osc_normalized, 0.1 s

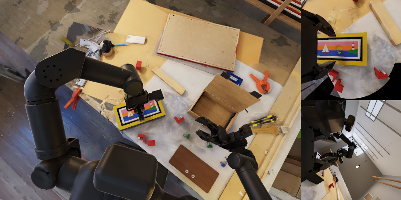R 337 -209 225, -1 92 40, 89 20 -42, 62. L 331 90 67, -1 2 -100, -77 -64 -1, 100. Camera 158 -38 957, 27 9 -96, 36 -93 1

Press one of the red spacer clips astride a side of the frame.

[0.000, 0.000, 0.000, 0.000, 0.000, 0.000, -0.17, 0.000, 0.000, 0.015, 0.000, 0.000, 0.000, -0.85]
